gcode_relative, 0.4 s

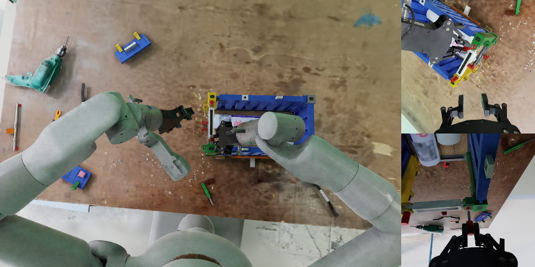R 358 6 257, -9 49 -87, -99 -14 3, 10. L 385 101 334, 18 -41 -89, -61 67 -43, 29. Camera 265 32 1150, 12 2 -99, 16 -99 0

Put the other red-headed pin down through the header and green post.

T1 G91 G1 X0.3 Y1.5 Z-2.9 A1.3 B0.2 C-0.1 S0.0
T2 G91 G1 X0.0 Y0.0 Z0.0 A0.0 B0.0 C0.0 S30.4
